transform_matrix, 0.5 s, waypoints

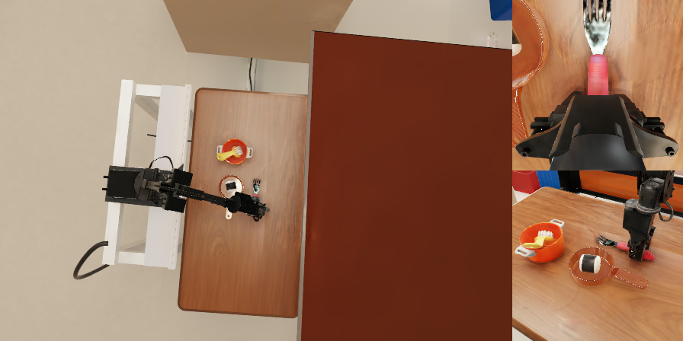R 327 -55 16, 0 0 -100, 100 -4 0, 34. Camera 328 -37 1300, 0 8 -100, 100 6 0
matrix: 0.042 0.999 0.004 0.327 0.999 -0.042 0.004 -0.055 0.004 0.004 -1.000 0.016; gripper: 0.034

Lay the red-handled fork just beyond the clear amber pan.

matrix: 0.041 0.999 -0.006 0.319 0.999 -0.041 0.003 -0.062 0.003 -0.006 -1.000 0.060; gripper: 0.056
